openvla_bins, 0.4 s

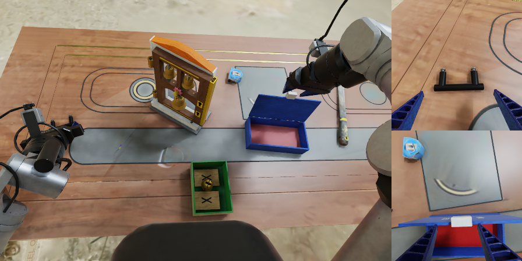R 314 -122 685, -12 8 99, 98 16 11, 58. L -461 -10 715, -36 -44 82, 92 -31 23, 102. Camera 723, 9 -43 -90

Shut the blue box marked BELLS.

128 124 136 128 135 117 142 128 128 128 128 128 128 255
